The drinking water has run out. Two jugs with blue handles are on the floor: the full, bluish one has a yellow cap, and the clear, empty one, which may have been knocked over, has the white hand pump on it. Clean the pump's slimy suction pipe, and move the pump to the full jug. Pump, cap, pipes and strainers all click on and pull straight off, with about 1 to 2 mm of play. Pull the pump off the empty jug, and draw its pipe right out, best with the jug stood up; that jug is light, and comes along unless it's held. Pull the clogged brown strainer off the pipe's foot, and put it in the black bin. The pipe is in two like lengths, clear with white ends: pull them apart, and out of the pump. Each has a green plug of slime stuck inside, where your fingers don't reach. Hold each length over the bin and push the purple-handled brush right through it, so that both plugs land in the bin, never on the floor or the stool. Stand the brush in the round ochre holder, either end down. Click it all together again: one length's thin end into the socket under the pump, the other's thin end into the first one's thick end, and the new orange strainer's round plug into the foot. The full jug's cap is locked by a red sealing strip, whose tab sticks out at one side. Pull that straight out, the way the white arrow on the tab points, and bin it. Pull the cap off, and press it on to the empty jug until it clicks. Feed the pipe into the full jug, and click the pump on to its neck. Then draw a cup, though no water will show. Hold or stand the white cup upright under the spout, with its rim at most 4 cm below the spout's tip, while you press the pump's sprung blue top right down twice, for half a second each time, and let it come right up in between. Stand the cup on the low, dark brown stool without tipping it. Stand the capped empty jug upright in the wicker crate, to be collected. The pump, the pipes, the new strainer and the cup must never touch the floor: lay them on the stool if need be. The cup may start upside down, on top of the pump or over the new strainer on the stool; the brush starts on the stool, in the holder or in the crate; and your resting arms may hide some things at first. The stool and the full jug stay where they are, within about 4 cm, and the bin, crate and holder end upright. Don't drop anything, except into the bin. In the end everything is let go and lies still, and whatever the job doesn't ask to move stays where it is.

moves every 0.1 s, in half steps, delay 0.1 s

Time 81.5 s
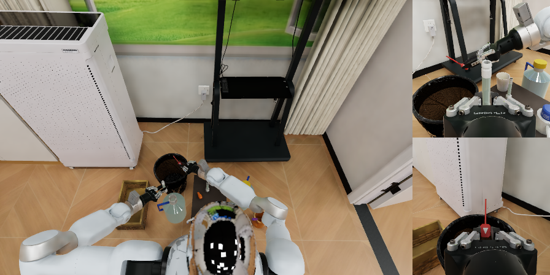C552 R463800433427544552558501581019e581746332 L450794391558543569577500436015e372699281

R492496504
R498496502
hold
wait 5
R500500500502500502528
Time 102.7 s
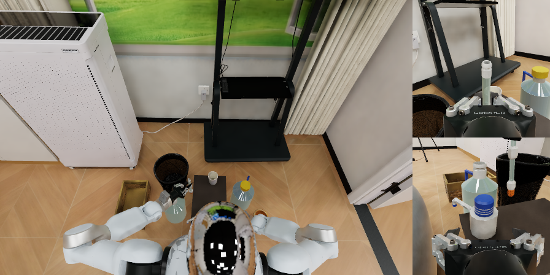C552 R516841366418548530534500594099e623738304 L485805404560533573575506435015e384729296

R433538524
R435538523
R453528519
R467520514
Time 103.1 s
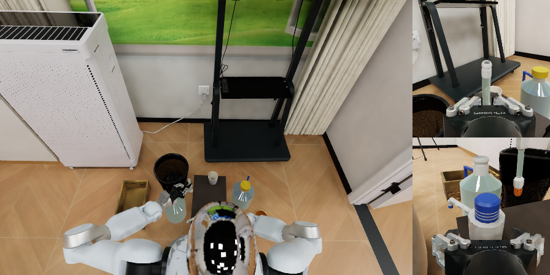C552 R502849370417548529534500594099e613746309 L485805404560533573575506435015e384729296

R484510509498500500460
R490502505498500500460
R496498504500500500464e498506492
R496496504500500502483e500506492
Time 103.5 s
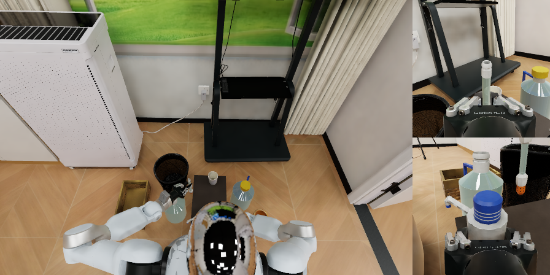C552 R501851371418549529533500594068e610748310 L485805404560533573575506435015e384729296

R496494502500502502487
R496496502500500502487
R494476500500500502487
R498456502
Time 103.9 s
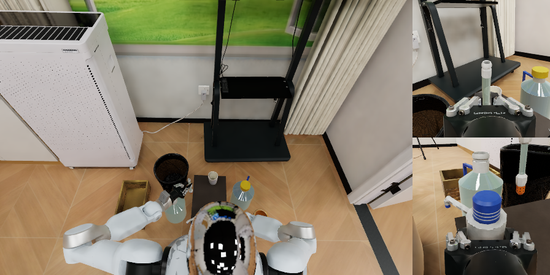C552 R501851370418549529534501594068e611748309 L485805404560533573575506435015e384729296

R496410508502502502490
R497376514504506502490
R489352517506508504490
R485348513506510504490
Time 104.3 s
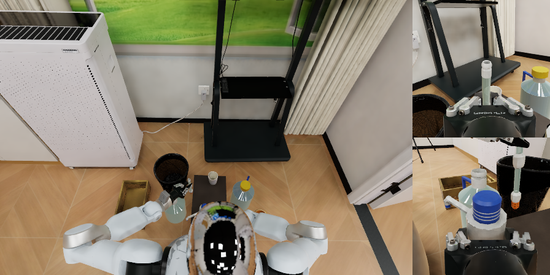C552 R501835371419550532537501593068e619741307 L485805404560533573575506435015e384729296

R485348513506510504490e546462467
R487348511506510504490e540468466
R489348513506510504490
R488352507506510502490
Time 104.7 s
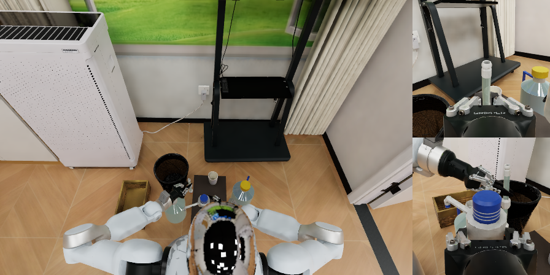C552 R499807373422549540545498590068e628732302 L485805404560533573575506435015e384729296

R489348515508510502490
R487346513508510504490
R483372523512522503490e495512490 L511500487
R478396531516534503490e472546497 L523500477
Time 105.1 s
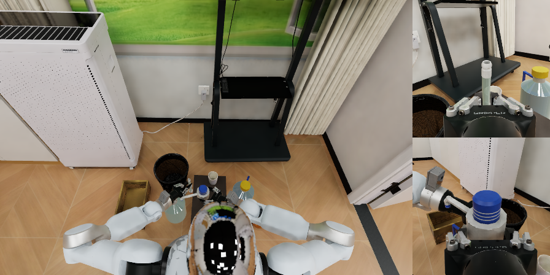C552 R498780376427547550554495584068e632727301 L485805403560532573576506435015e384729296

R473454515510526503490 L549500449
R476494507506516504490 L570502430
R495524510504510500490 L578500424
R496532502 L567498434
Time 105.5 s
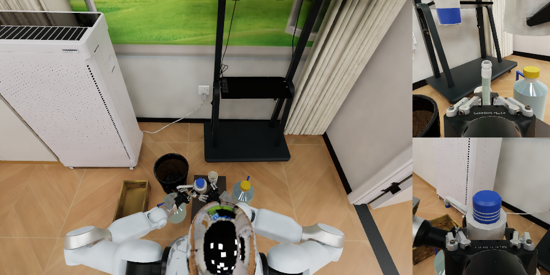C552 R495772381437542565568490573068e627735301 L494805394560533573576507435015e385731295

R502518502 L544498458
R500504502 L530500470e507518488
R498496502 L513500485e505512490
R498496502 L506498496
